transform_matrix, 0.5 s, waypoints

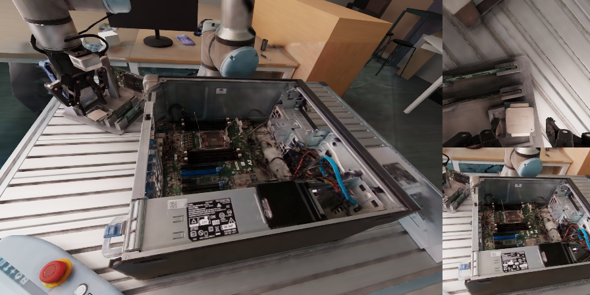R 210 -397 60, 0 -1 -100, 77 -64 0, 58. Camera 693 -158 410, -63 23 -75, 20 97 13
matrix: 0.635 0.772 0.002 0.210 0.772 -0.635 -0.005 -0.397 -0.003 0.005 -1.000 0.060; gripper: 0.058

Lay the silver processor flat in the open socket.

matrix: 0.605 0.796 0.005 0.204 0.796 -0.605 0.000 -0.398 0.003 0.004 -1.000 0.049
